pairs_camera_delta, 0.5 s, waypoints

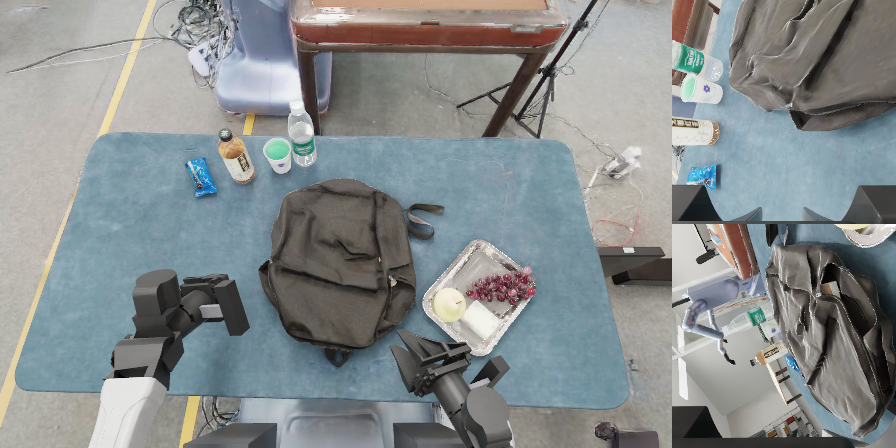R 117 222 671, -37 -63 68, -16 76 63, 49. L -253 125 748, 35 -29 89, 23 95 22, 34. Camera 885, -1 -39 -92

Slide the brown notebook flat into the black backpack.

R: position x=-3 y=-4 z=-9 rotation rx=+0.4 ry=-0.6 rz=-1.4 grip=-1 | L: position x=+0 y=+0 z=+0 rotation rx=+0.1 ry=+0.0 rz=+0.1 grip=+1
